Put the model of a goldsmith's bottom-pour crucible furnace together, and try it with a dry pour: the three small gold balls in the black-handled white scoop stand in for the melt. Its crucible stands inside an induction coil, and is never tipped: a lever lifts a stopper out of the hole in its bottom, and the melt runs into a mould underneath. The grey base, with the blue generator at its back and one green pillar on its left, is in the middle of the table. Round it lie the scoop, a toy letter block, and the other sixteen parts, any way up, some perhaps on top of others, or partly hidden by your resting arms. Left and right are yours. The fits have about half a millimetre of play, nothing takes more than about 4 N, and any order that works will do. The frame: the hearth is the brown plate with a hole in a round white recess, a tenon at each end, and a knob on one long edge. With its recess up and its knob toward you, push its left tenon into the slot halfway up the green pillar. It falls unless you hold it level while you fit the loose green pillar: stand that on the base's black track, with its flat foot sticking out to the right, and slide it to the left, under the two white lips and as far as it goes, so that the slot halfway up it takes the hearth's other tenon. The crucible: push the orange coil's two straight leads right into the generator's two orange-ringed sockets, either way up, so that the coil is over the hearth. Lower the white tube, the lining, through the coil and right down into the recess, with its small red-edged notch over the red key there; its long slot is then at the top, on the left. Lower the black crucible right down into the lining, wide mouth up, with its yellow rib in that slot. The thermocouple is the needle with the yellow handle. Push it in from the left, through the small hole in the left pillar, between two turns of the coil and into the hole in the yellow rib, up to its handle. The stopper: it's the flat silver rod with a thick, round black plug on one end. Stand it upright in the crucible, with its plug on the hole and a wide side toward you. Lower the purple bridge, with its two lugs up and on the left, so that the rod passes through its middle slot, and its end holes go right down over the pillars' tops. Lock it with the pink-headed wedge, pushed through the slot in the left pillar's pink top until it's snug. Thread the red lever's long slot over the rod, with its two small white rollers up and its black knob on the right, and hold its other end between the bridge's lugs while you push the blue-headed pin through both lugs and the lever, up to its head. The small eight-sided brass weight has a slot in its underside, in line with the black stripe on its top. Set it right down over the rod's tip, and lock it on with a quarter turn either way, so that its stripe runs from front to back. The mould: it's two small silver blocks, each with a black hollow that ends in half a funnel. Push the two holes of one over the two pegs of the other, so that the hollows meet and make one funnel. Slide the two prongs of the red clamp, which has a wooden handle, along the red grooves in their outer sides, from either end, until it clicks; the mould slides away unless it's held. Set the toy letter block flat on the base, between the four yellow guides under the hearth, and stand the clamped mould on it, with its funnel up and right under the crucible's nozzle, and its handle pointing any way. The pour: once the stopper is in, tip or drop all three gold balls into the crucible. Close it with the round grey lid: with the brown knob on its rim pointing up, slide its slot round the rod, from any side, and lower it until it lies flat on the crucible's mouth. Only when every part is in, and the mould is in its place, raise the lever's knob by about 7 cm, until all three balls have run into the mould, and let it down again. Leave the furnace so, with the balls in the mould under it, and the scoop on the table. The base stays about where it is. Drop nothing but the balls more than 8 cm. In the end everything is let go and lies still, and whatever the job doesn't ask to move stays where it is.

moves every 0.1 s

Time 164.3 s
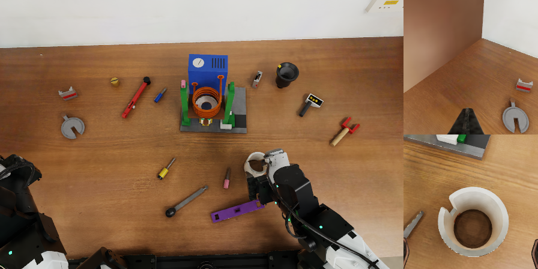C568 R542676294480571567596502528094 L391632289436530570574500568002

R501499502
R501497503
R501497503
R501497503
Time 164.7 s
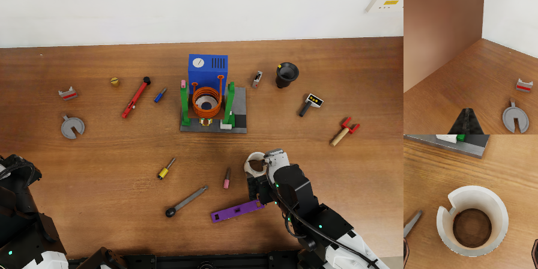C568 R542676294480571567596501528094 L391632289436530570574500568002

R500498502
R500498501
hold
hold
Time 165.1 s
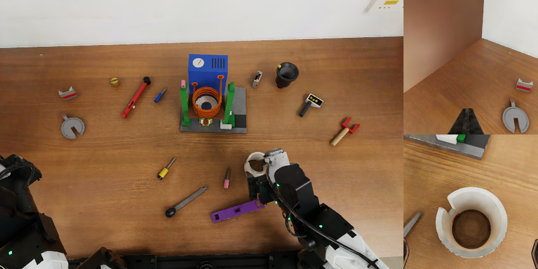C568 R542676294479571567596501529094 L391632289436530570574500568002

hold
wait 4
R499501504
R498504508
R498509511
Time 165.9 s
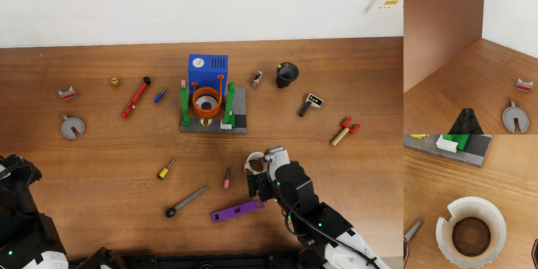C568 R541675296479569569596501528094 L391632289436530570574500568002

R498514509
R498515507498499498500
R499513504498498498500
R500514502497499498500
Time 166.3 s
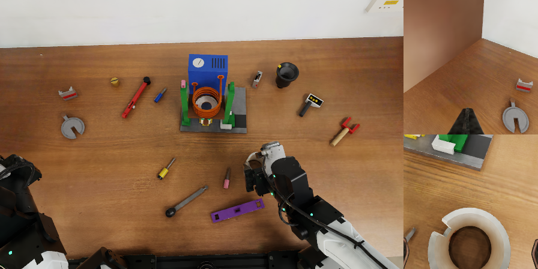C568 R541678300479570569596501528094 L391632289436530570574500568002

R500513502
R499513502
R500512502
R500511501
